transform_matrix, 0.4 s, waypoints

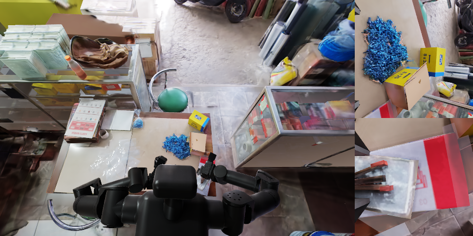R 251 -195 44, -1 0 -100, -41 -91 1, 60. L 301 53 200, 73 -37 -58, -46 -89 0, 105. Camera -13 -4 1361, 48 1 -88, 5 -100 2
right matrix: 0.914 -0.405 -0.015 0.251 -0.405 -0.914 -0.001 -0.195 -0.013 0.007 -1.000 0.044; gripper: 0.060
left matrix: 0.514 -0.455 0.727 0.301 -0.260 -0.890 -0.373 0.053 0.817 0.003 -0.576 0.200; gripper: 0.105

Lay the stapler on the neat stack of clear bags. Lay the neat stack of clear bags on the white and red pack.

right matrix: 0.914 -0.405 -0.008 0.257 -0.405 -0.914 0.000 -0.201 -0.007 0.003 -1.000 0.099; gripper: 0.075
left matrix: 0.513 -0.454 0.729 0.302 -0.260 -0.891 -0.373 0.053 0.818 0.002 -0.575 0.200; gripper: 0.104
